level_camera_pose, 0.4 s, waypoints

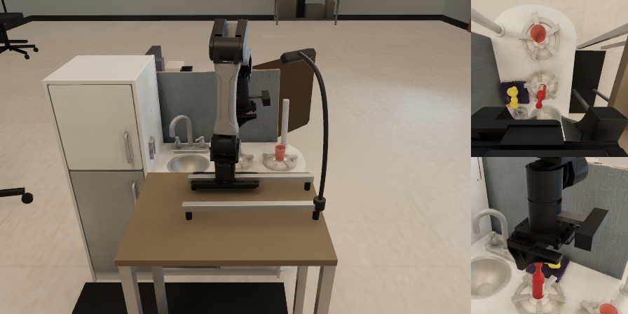R -18 583 1254, 7 100 -1, 0 -1 -100, 54. Camera 740, 0 49 87, 100 0 0
R496646563507600499500499400054

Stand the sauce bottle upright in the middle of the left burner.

R494642563506600500500500400053
